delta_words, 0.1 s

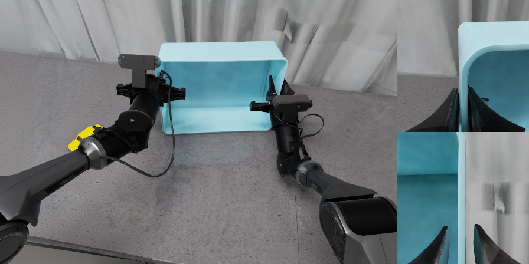R 205 486 565, -6 -33 94, 100 2 7, 22. L -98 458 541, 11 26 96, 99 -1 -11, 3. Camera 636, 0 78 62, 100 0 0

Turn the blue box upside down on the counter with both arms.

R left 4 up 20 near 5 tipaway 4 ccw 1 tipright 1 open 1 L left 5 down 2 ccw 2 tipleft 1 close 1
